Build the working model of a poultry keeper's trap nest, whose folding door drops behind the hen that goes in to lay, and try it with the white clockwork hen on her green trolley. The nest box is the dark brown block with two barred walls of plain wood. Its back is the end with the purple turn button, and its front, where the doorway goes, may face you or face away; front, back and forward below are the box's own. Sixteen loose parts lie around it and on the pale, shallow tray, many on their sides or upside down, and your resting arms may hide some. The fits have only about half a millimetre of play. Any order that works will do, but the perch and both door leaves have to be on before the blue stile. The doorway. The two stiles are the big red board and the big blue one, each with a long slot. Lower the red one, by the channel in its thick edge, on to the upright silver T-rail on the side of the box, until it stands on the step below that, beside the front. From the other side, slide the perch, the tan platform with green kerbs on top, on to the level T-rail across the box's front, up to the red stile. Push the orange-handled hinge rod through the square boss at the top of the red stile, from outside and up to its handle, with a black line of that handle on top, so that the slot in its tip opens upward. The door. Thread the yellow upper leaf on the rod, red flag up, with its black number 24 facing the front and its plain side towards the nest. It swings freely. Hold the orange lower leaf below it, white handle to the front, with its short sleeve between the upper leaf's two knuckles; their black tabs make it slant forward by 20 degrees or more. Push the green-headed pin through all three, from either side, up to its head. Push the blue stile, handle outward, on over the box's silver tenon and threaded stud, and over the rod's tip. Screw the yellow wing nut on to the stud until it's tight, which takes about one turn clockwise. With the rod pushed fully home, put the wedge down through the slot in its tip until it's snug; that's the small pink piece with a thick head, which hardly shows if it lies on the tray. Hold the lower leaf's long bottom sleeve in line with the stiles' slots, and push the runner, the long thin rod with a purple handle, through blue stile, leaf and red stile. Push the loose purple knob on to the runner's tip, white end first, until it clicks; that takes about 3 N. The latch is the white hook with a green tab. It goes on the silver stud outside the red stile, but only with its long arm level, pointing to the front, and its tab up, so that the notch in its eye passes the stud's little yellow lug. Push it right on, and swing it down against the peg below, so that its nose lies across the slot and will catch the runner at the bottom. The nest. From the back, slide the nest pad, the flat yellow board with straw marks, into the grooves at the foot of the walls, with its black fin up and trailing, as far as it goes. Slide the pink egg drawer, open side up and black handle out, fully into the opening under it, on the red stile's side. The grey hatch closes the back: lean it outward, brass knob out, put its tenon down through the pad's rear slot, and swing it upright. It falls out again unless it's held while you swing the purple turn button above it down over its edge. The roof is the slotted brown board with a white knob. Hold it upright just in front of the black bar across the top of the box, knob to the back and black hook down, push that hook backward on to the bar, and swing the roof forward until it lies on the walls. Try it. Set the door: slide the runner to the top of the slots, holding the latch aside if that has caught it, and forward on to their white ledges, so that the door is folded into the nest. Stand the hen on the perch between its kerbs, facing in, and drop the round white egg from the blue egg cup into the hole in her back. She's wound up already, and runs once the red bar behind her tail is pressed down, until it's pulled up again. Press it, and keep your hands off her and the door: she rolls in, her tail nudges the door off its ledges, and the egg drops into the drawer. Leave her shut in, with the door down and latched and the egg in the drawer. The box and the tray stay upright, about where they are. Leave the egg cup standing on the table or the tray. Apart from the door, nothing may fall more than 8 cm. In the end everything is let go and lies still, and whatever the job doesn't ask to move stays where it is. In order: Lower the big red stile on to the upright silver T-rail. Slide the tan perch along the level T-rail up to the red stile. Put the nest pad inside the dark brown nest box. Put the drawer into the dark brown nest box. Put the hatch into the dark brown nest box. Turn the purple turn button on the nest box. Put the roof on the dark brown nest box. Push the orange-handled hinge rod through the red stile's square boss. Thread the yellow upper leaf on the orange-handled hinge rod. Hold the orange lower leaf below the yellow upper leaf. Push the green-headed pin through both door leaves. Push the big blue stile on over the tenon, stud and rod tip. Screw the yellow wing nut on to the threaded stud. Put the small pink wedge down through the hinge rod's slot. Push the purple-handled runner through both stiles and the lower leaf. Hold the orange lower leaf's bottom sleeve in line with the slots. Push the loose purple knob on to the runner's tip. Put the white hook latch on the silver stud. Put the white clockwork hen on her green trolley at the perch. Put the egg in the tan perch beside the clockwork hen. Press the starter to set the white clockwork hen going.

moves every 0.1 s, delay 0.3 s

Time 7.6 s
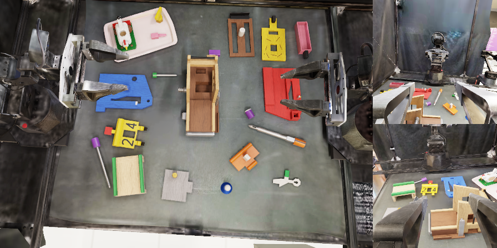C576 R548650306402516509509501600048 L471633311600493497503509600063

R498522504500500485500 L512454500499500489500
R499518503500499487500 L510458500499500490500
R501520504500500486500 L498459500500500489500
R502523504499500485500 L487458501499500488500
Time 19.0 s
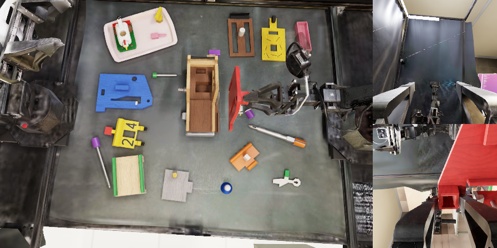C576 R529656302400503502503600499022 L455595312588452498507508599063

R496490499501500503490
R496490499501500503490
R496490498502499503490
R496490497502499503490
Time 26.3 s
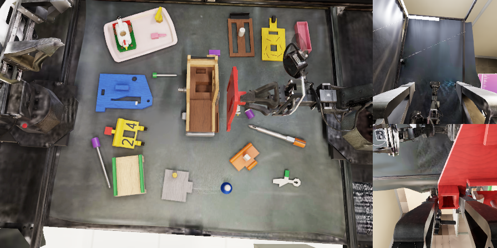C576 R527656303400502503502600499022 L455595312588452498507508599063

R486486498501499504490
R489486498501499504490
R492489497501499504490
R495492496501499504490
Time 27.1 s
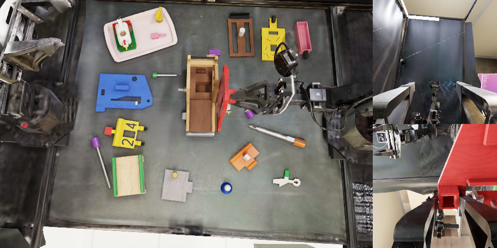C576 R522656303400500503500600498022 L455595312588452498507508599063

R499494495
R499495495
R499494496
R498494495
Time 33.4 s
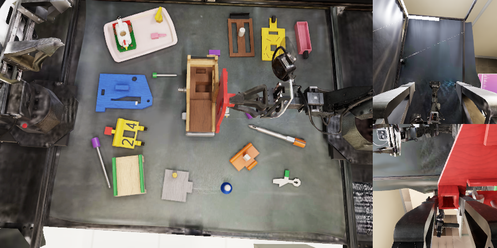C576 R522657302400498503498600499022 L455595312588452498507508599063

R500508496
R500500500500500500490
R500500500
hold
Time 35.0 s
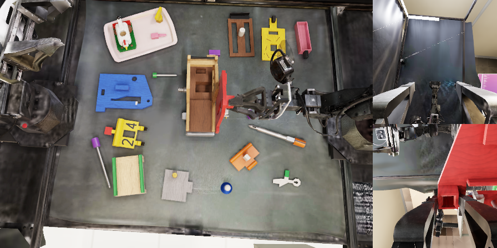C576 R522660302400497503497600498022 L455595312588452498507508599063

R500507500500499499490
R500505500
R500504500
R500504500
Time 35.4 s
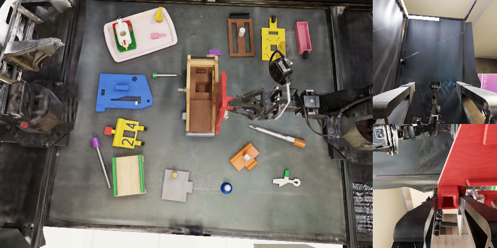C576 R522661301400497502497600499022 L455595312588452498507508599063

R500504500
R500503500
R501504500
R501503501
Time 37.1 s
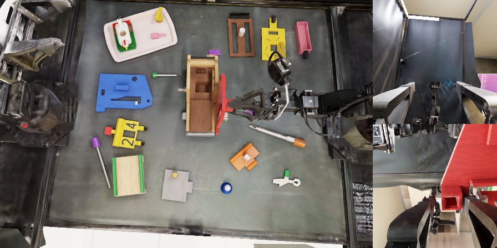C576 R522663301400498500498600499030 L455595312588452498507508599063

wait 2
R499499500500500501500
R499498500
R499502499
R499507500
R498507500
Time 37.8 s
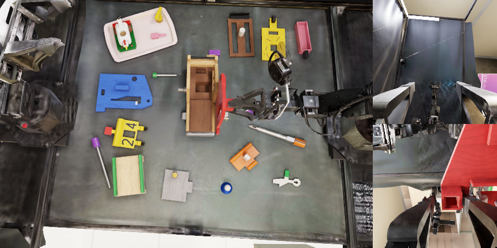C576 R522662301400498500498600499030 L455595312588452498507508599063

R499509500
R499511500
R499510499
R500511499
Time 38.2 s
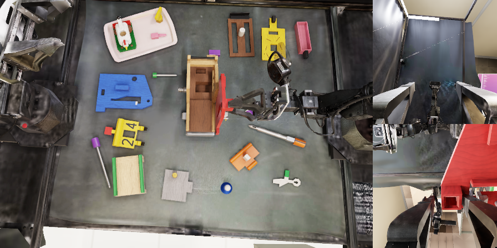C576 R522663301400497500497600499030 L455595312588452498507508599063

R500511499
R500511500
R500511500
R500513500
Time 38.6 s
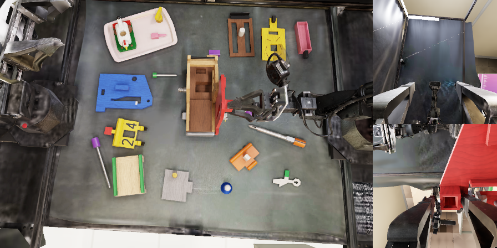C576 R522665301400496500496600499030 L455595312588452498507508599063

R499512500
R500514500
R500517500
R500516500501501497500
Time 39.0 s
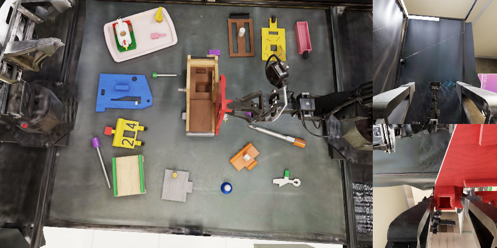C576 R522666301400495500495600498030 L455595312588452498507508599063

R500519500501501496500
R500500500500500500500
R500500500
R500503500
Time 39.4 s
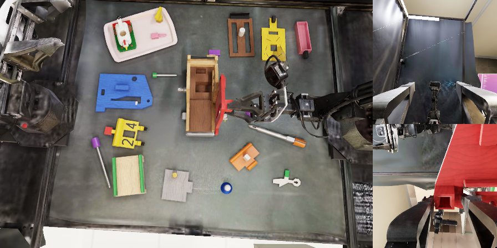C576 R522666301400492501492600499031 L455595312588452498507508599063

R500503500
R500503500
R499502500
R498501500
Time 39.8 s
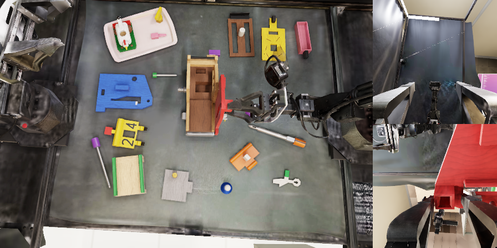C576 R522666301400492500492600498031 L455595312588452498507508599063

R498500501
R497499501
R497502501
R497505501
R497506501
R497509501
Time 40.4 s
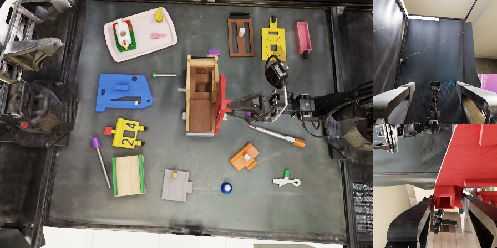C576 R522666301400493500493600498030 L455595312588452498507508599063

R498511501
R498511501
R498513501
R498516501
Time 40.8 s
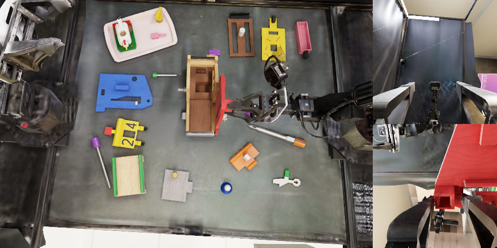C576 R522666301400490500490600498031 L455595312588452498507508599063

R498516501500501497500
R498519502500501496500
R498521501500500495500
R500500500500500500500
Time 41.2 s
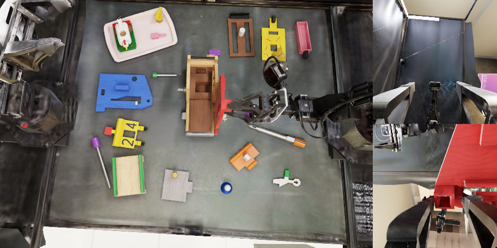C576 R522666301401488500488599498031 L455595312588452498507508599063

R500500500
R500503500
R500503500
R500503501
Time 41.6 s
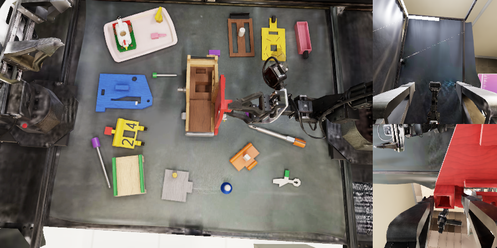C576 R522666301401487500487599498031 L455595312588452498507508599063

R500503501500500499507
R500503501500500499507
R500503500500500499505
R500503501
R500503501
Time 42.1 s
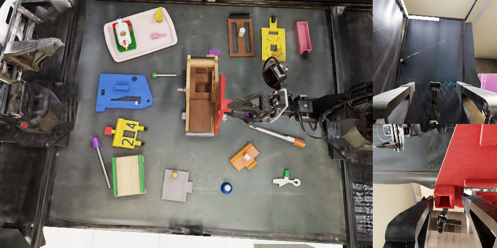C576 R522666301401487500487599498037 L455595312588452498507508599063

R500503501
R500504501
R500503501
R500503501
R500502501
R500503501
R500503501
R500503501
R500504501
R500503501
R500503501
R500502501
R500503501
R500503501
R500503501
R500503501
R500503501
R500502501
R500503501
R500503500
R500503500
R500503500
R500503501
R500503501
R500503500
R500503500
R500505500
R500507501
R503506501
R508506501
R510504500
R511504500
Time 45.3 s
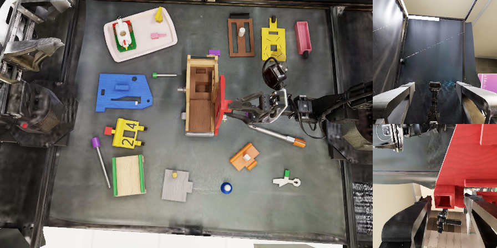C576 R522667301401487500487599498038 L455595312588452498507508599063

R510501499
R510500500
R508500500
R508499500
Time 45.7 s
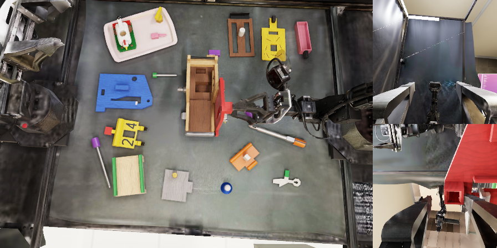C576 R525668301401488500488599498038 L455595312588452498507508599063

R508499500
R508499499
R505500500
R503500500
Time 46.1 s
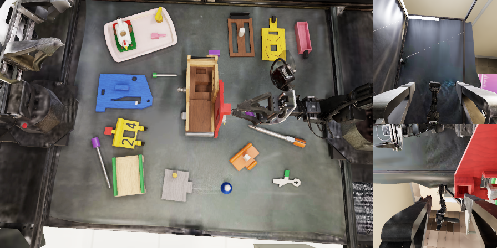C576 R528668301401488500488599498038 L455595312588452498507508599063

hold
hold
hold
R500485501501501502500 L511499499500500505500
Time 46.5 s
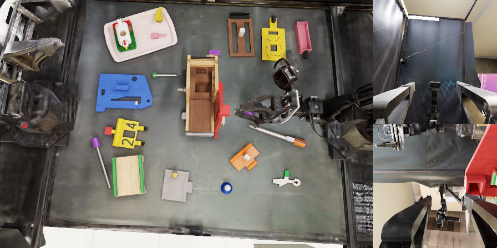C576 R529668301401487500488599498038 L455595312588452498507508599063

R499470502501501504500 L523499499501500511500
R498464502501501505500 L529498499502499513500
R498460502501501506500 L531499498502500513500
R499457502501501506500 L532499498502500514500
R499458502501501506500 L531500498502500513500
R502458502501501506500 L529500498502500513500
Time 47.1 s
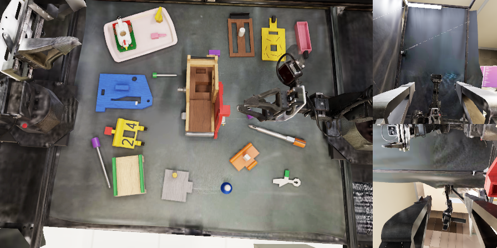C576 R530658302401483501483599499038 L463595312594465499505509600063

R504457502501501506500 L530502498502500514500
R505458502501501505500 L528501498501501513500
R507458502501501505500 L527503498501501513500
R509458502500501505500 L527504498502501513500
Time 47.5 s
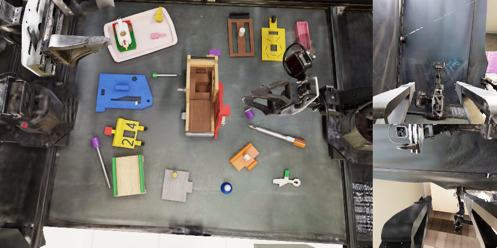C576 R532644302403476502476597500038 L475597313598482500502508600063

R510460501500501505500 L525504498501501512500
R512461501500501505500 L525505500501500513500
R515459500500500506500 L524505501501500513500
R514462500501500505500 L522505502502499512500
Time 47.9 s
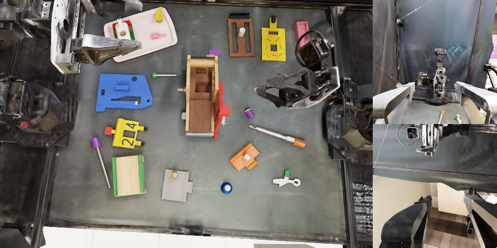C576 R536631303404471503471596501038 L485600312600500499501507600063

R517462500500501505500 L521505502501499512500
R519462500500501505500 L521507502502500512500
R519464499500500505500 L520505502501500511500
R521465499501500505500 L519506503501499511460
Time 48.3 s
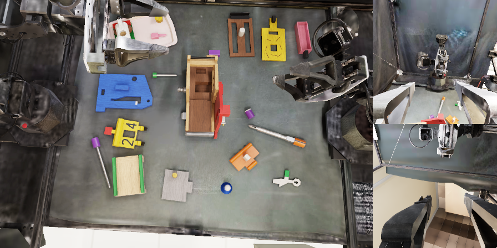C576 R543620303406465504465594501038 L495605313598518499500506600063

R524465498501500505500 L518507503502499512460
R523468499501501504500 L516507503502500511460
R524469499500501504500 L515507502501500511470
R527470499500500504500 L515508503501500512483
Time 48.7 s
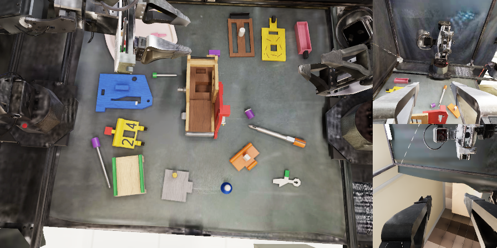C576 R552609303409459504460591501038 L503611314594535500498505600030

R527471499500500504500 L514507504501500511500
R515480500 L515512504501500513500
R504488500 L516515505502499515500
R498492500 L516519505502500518500
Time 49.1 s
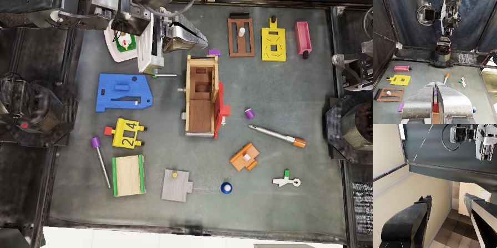C576 R562600303411455504455589501038 L510619315586551500497505600000

R497494500 L514520505502500518500
R497494499 L512520506501500518500
R497494499 L510520506501500518500
R496494500 L507521506501500518500
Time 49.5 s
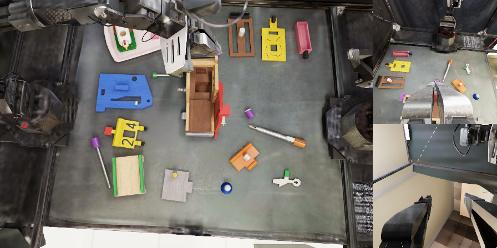C576 R564599303411454505454589502038 L517630316571571501496503600000

R496494500 L505521505501500517500
R496495499 L502520505501500517500
R496494500 L501519506501500517500
R497494500 L498519507501500517500
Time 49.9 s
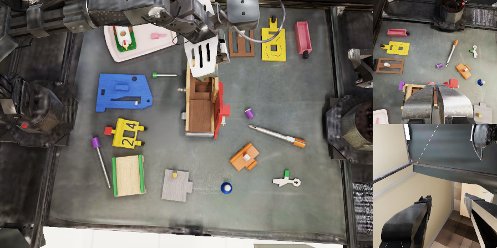C576 R564598303411454505454589502038 L521643318550587501495502600000

R496494500 L496518507501500517500
R496494500 L494517507501500517500
R497494500 L493513506501500516500
R497494500 L494504505500500510500
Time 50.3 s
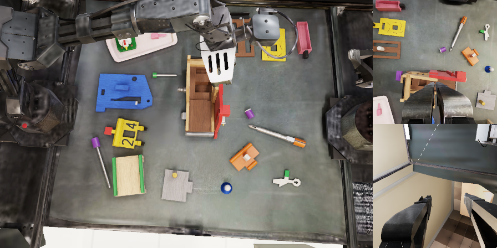C576 R564598303411454505454589502038 L522657320526597501494501600000

R496494500 L494499503500501506500
R496494500 L495496503500500503500
R496495500 L495497502500500503500
R496494499 L496493501500500502500
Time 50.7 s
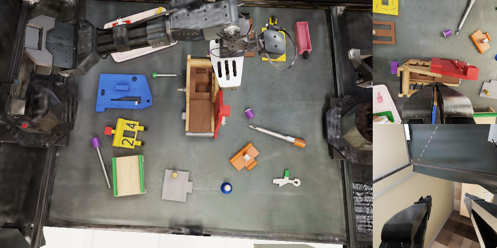C576 R564598303411454505454589502038 L521666321507600500494500600000

R496494499 L497491501
R496494500 L498489501
R496494500 L498489500500501497500
R496494500 L497491501
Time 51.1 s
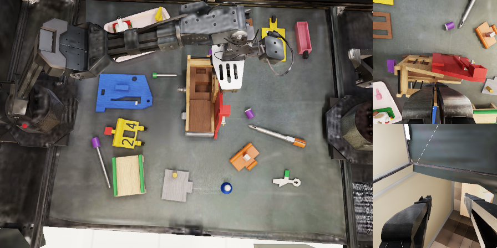C576 R564598303411454505454589502038 L520671321500600500494500600000

R496494500 L496493502
R496494500 L497490502
R496494500 L497486501500500497500
R496494500 L497481501500500496500
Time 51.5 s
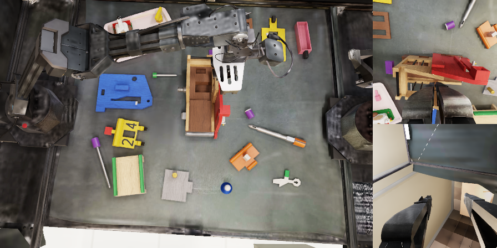C576 R564598303411454505454589502038 L520673321499600500494500600000

R496494500 L497481501500500496500
R496494499 L497481500500500496500
R496494499 L497480501500500496500
R496494499 L497480500500500496500
